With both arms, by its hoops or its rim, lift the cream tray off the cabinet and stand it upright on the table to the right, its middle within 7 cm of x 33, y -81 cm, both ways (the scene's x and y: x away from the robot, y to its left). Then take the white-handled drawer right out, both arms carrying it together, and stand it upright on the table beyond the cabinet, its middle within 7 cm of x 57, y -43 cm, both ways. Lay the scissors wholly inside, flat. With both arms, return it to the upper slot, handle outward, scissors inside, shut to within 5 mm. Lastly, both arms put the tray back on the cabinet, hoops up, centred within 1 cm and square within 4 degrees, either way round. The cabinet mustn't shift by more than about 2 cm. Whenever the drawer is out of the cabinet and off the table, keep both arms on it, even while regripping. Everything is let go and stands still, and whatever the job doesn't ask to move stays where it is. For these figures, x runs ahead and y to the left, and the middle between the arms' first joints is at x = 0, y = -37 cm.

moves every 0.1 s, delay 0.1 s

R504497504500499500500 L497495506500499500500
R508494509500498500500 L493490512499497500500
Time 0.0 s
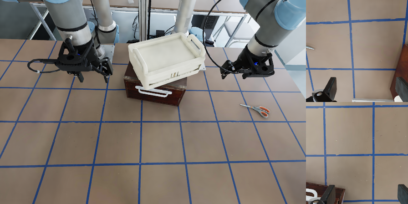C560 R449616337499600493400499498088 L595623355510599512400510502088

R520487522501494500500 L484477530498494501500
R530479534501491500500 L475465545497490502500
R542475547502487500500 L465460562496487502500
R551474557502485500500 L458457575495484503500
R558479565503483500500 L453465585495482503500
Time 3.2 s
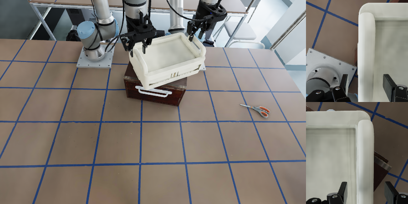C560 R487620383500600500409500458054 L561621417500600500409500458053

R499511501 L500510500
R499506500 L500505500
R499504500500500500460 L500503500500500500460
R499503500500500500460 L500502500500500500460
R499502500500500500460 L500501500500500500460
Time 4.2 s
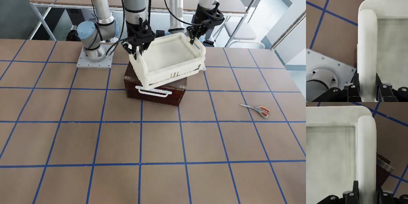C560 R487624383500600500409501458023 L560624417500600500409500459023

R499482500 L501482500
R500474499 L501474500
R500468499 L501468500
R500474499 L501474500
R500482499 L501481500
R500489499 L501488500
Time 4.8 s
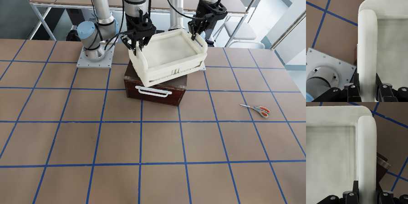C560 R487618383500600500409500458023 L560618417500600500409500459023

R500494499 L501494500
R500497499 L501496500
L501498500
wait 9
R492499499500502500490 L495499495500501500490
R484499498500504500490 L489498490500503500490
R463499498500508500490 L473498478500508500490
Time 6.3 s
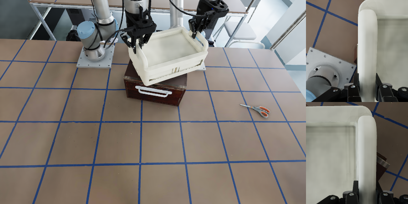C560 R487616383500600500409500458023 L560616417500600500409500459023

R445498499500512500490 L459497468500512499490
R429498499500516500490 L445497458500516499490
R418498500500518500490 L435497452500518499490
R413498500500519500490 L428497449500519499490
R410498501500519500490 L424498449500519499490
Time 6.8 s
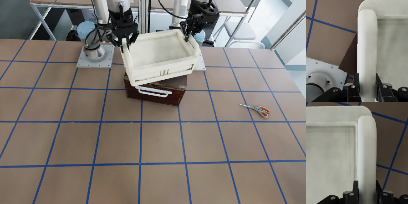C560 R470615383500600501405500470023 L547615407500600500404500471023

R408498501499518500490 L419498451500518499490
R407498501499518501490 L417498453500517499490
R406498501500516501490 L414499456500516500490
R406498501500515501490 L411499459500514500490
R404499500500513501490 L409499463500513500490
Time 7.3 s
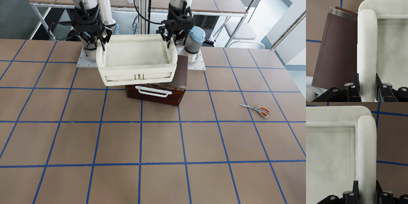C560 R443615383500600500401501488023 L523614392500600500401500489023

R403499500500512500490 L406499467500511500490
R401499500500510500490 L404500472500510499490
R400499500500509500490 L402500476500508499490
R399499500500507500490 L401500480500507499490
R399499499500506500490 L400500482500506499490
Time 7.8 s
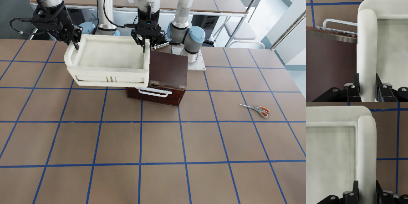C560 R414614383501600500400501500023 L495614382500600500400500501023

R398499499500506501490 L400501484500505500490
R398499499500505501490 L399501485500505500490
R398500499500505501490 L399502485500504500490
R397501498500505500490 L398503485499504500490
R399511499500505500490 L400512486499504500490
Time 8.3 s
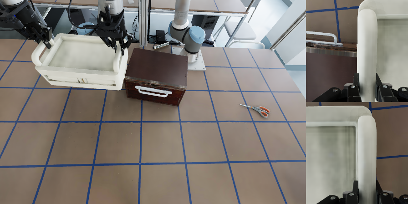C560 R384615382500600501400500506023 L464614377500600500400500506023

R402520499499505500490 L402522486499504500490
R414540499499504500490 L415542488500504500490
R426558499499503500490 L426559490500503499490
R446576499 L447577493
R462588499 L464589495
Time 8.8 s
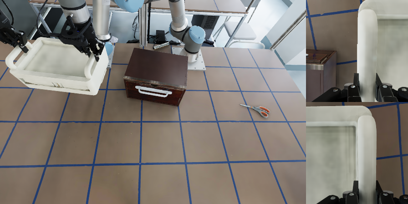C560 R357623382501600500401501510023 L437623373500600500401500511023

R478597499 L479598497
R488601500 L489603498
R494601500 L495603499
R497599500 L499601500
R499584500 L500585500
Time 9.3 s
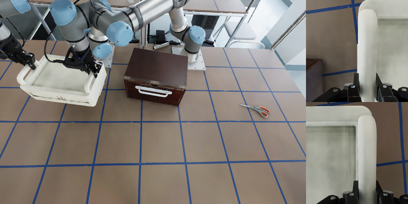C560 R350652381501600500401501511023 L430651372500600500401500511023

R500568500 L501570500
R500550500 L501551500
R500536500 L501538500
R500523499 L501525499
R500514499 L501516499
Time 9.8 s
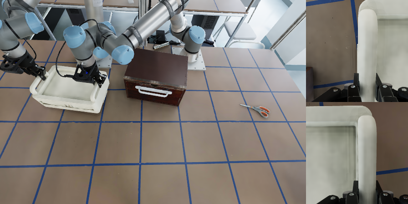C560 R350671382501600500401501511023 L430671372500600500401500511023

R500508499500501500530 L501509499500500500530
R500505499500501500530 L501506499500500500530
R500502499500501500530 L501504499500500500530
R499501499500500500530 L501502499500500500530
R500501499500500500523 L500501500500500500523
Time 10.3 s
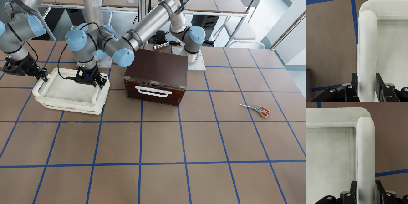C560 R349674382500600500401500512037 L430674372500600500401500511037

R500501499500500500507 L500501500500500500507
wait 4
R500491500 L500494500
R500482500 L500489500
R503460500 L500475500
R505440500 L500461500
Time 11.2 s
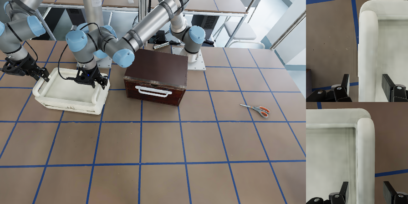C560 R349673382500600500401500512053 L430674372501600500401501511052

R524434498 L505450499500497501500
R542434496 L509445498500495501500
R565449494 L520445496500488501500
R582463492 L529447494500483500500
R596476492500501500500 L544450492500475500492
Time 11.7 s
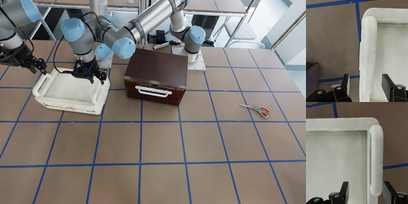C560 R358656380500600500401500512053 L432661372500600500400500507052

R604484491 L555453490500469500492
R608488491 L566461489500463500487
R611491491500502500500 L573468488500459500487
R612492492 L578478487500457500490
R613492492 L581485486500455500491
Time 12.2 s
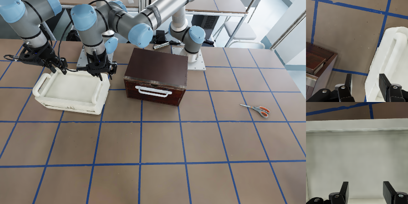C560 R389651377500600500401500513053 L449648368500600500403501475042

R613491491 L583491486500454500491
R613492491 L584495485499453500492
R613492491500501500500 L584497486499452500491
R613492490 L584498486499452500492
R613492490 L585498485499452500491
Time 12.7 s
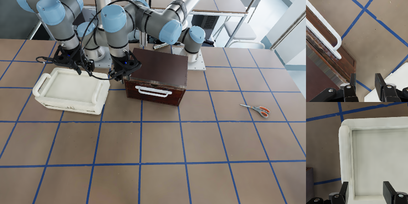C560 R423648374500600500401500514053 L474646364501600500426501433032

R613492490500502500500 L585498485500452500492
R608493491500502500495 L580498486500455501492
R602494491500502500495 L574499487500458501492
R586495493500501500495 L559499490500467501495
R572495494 L546499493500474500500
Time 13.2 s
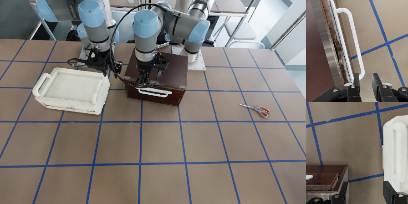C560 R456646371500600501401500516051 L498646359500600500466500406022

R549497496 L530499496500483500500
R531498498 L518499498500490500500
R516499499 L509498499499494500500
R508499500 L504498499
R503499500 L502498500
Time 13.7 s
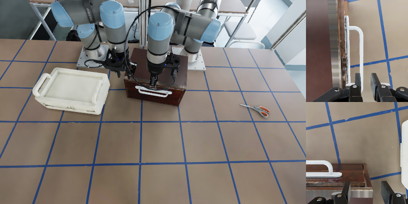C560 R470645370500600500401500516048 L507646358500600501483501401019

hold
hold
hold
hold
hold
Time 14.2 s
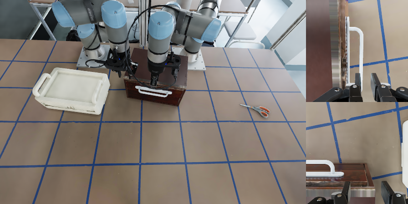C560 R471645370500600500401500516048 L508645358500600500484500401019

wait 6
L499509499504501499500
L499517498508501499500
L499530498513501498500
L499540498517501498500
L499545500514500498500
L500547502511500498500
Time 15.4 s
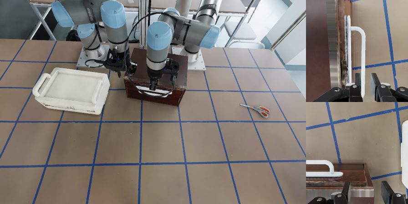C560 R471645370500600500401500516048 L507651358502600509483509402019

L500543503507500499500
L501538504504500499500
L501533504
L501528504
L501520503
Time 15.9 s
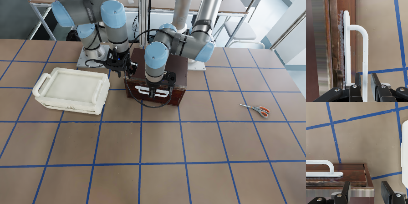C560 R471645370500600500401500516048 L507663359503599516483517403019

L500513502
L500508501
L500504501
L500503501500500500481
L500502501500500500481
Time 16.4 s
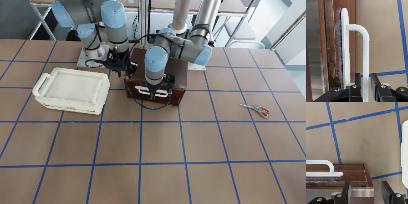C560 R471645370500600500401500516048 L508667359503599517483517403019

L500502501500500500481
hold
L500500500500500500491
L500500500500500500491
L500500500500500500491
hold
L499500492
L497500484
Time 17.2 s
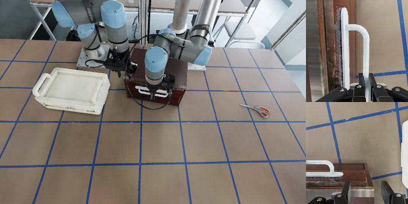C560 R471645370500600500401500516048 L508668359503599516483517403009

L495500472
L493499461
L493499454
L492499449
L493499452
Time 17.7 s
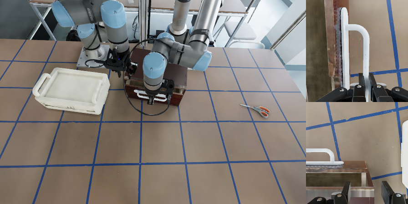C560 R471645370500600500401500516048 L506668351503599517483517403009

L494499457
L496499469
L497499479
L499499488500500500514
L500498493500500500510
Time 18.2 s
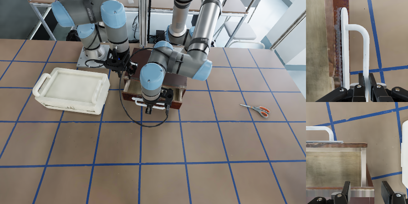C560 R471645370500600500401500516048 L504668340503599517483517403009

L500498496500500500510
L500498497500500500510
L500499498
hold
hold
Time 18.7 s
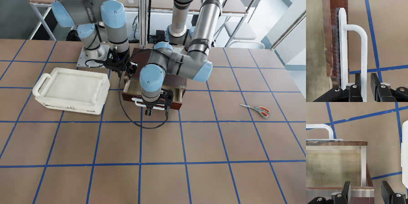C560 R471645370500600500401500516048 L504668338503599517483517403019

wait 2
R500501500 L501492501
L500484501
R500502500 L501468501
R500502500 L501453500
R500503500 L509449504499509501500
R500504500 L516450507499517502500
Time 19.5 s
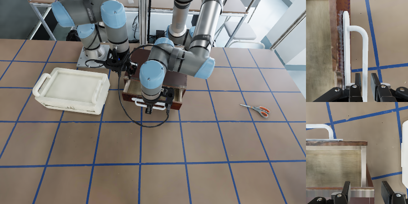C560 R471645370500600500401500516048 L504662338503599517483517403019

R500506500 L525462511498527503506
R500507500 L531474514497533504506
R500508501 L539485518497541504511
R500509501 L544493521497547505511
R500509501500501500500 L549497522496552505510
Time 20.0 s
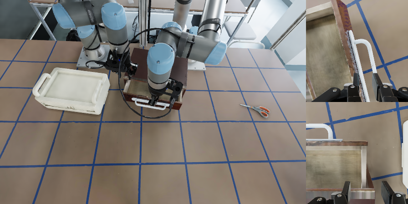C560 R471647370500600500401500516048 L512651342504599514456514411025

R500510501 L551499523496554505509
R500509501 L553501524496556505510
R500509501 L553501525496557505508
R500508501 L554502525496557506510
R500507501 L554502525496557506509
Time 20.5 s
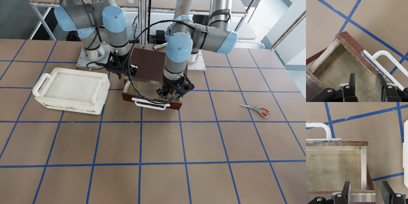C560 R471649370500600500401500516048 L527651348505600507415508448036

R500506500 L551502524496555506509
R500505500 L548501523496553505508
R500504500 L539501519496543504506
R500503500 L532501516497535503505
R500503500 L521501511498523502500
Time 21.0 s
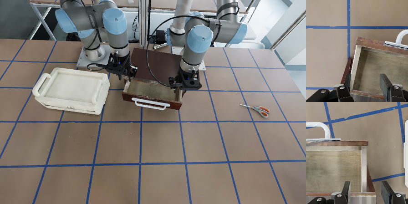C560 R471651370500600500401500517048 L542651355502600502400502501047

R500502500 L512500507499514502500
L506500504499507501500
L503500502500504501500
hold
hold
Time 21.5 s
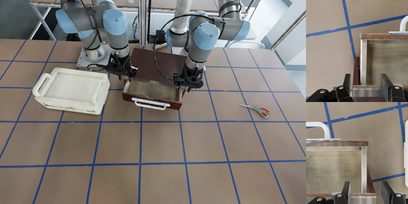C560 R471652370500600500401500517048 L546652357500600500401500516048

hold
hold
hold
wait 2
R500506500 L499506499500499500495
R500512500 L499512499500499500495
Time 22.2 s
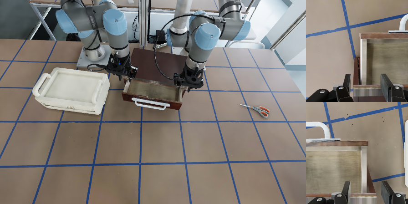C560 R471652370500600500401500517048 L546652357500600500402500517048

R500522499500501500488 L499522498500500500488
R500529499500501500488 L499530497500500500488
R500533499500501500482 L499534497500500500486
R500535499500500500482 L499536498500500500487
R500532499500500500488 L499533499500500500489
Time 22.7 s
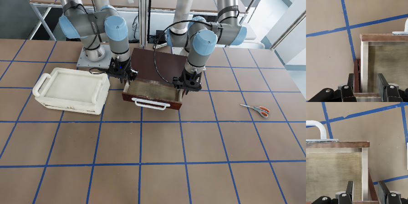C560 R471658370500600500401500517037 L546658357500600500401500517037

R499529500500500500490 L499529499500500500490
R499521500500500500495 L499521500500500500495
R499514500 L499514500
R500508500 L500508500
R500504500 L500505500
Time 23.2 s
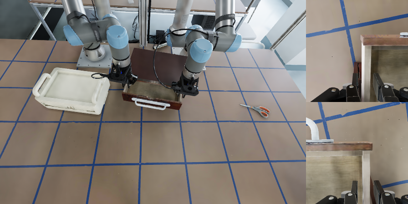C560 R471666370500600500402500517026 L546666357500600500401500517027

R500502500500500500474 L500503499500501500473
R500501500500500500474 L500502499500501500473
R500500500500500500474 L500501499500501500473
hold
R500499500500500500487 L500500500500500500487
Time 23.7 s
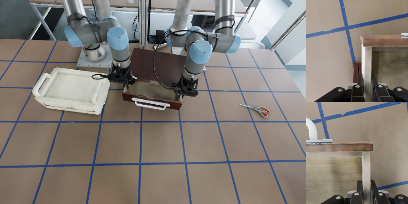C560 R471667370500600500402500517012 L546667357500600500402500517012

R500499500500500501490 L500500500500500499490
R500499500500500501490 L500500500500500499490
R500496500500500501490 L500497500500500499490
R500493500 L500494500
R499493496 L500494497
R499494492 L499494493
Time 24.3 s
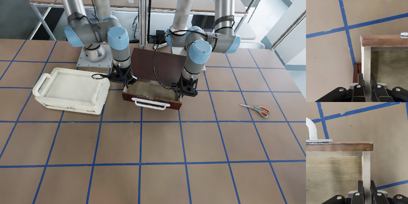C560 R471666370500600501401499517010 L546667357500600501402500518010

R498496486 L498495487
R497497481 L497496482
R496499471 L496497473
R494500463 L495498465
R493500453 L493498455
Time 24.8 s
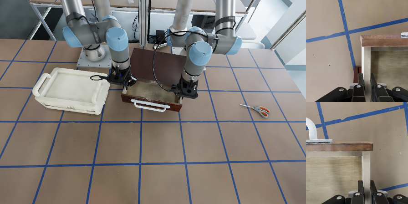C560 R470665366499600501402499517010 L545665352500600500402500518010

R491500446 L492499447500499500490
R490500441 L491499442
R490500437 L490499439
R489500436 L490499437
R489500435500499499490 L489499436
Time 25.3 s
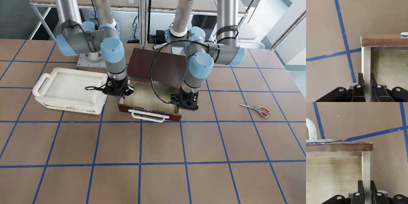C560 R467665350499600501402499517010 L543665337500600501402500518010

R489500436 L489499437
R489501437 L489499438
R481507447 L481505449
R473513457 L473511459
R463529471 L463527472
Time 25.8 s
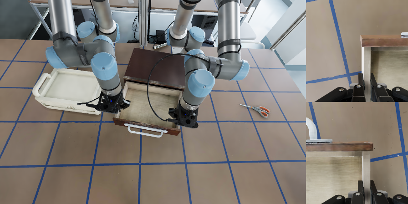C560 R464666331500600501401500516010 L539666319500600501402500517010

R456543482 L456541483
R460559490 L460558490
R466572496 L466570496
R476570499 L476568499
R484564501 L484562501
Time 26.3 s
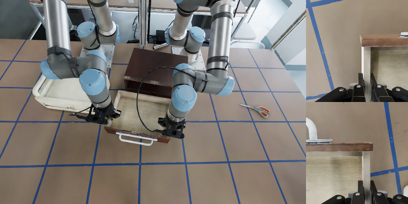C560 R452679325500600500401500516010 L528679313500600501402500517010

R490551501 L490549501
R495539501 L495537501
R497526501 L497524501
R499516500 L499514500
R499509500500500500521 L499507500499499500521
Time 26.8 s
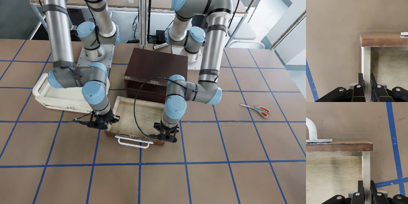C560 R449693326500600501401500516010 L525694313500600501402500517010

R500505500500500500521 L500504500499499500521
R500503500500500500521 L500501500499499500521
R500502500500500500521 L500500500500499500521
R500502500500500500513 L500500500500499500512
hold
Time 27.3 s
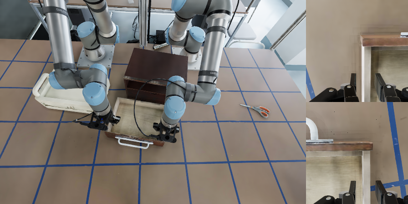C560 R449695326500600501401500516031 L525695313500600500401500517031

hold
hold
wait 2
L500491500
L500482500
L503466501
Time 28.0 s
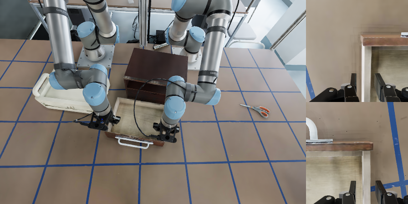C560 R449695326500600501401500516031 L525695313500600500401500516031

L506451501499499500500
L523454506498494498500
L541460511497489497500
L563474518495483495500
L579486524494478494500
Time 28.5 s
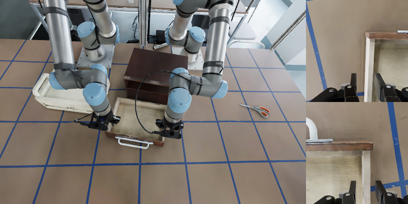C560 R449695326500600501401500516031 L529683314501600499401501512031

L592494527493475493506
L600498530492472493506
L605500532492471493508
L607501533492470493508
L609502533492470492505
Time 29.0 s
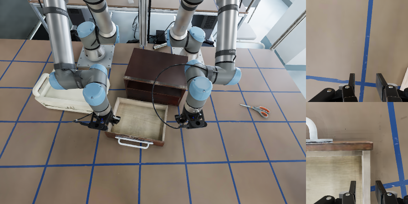C560 R449695326500600501401500516031 L556681322509599493401508486036

L609502534491470492500
L610503534491470492505
L610502534491469492500
L610502534492469492505
L610502535492469492505
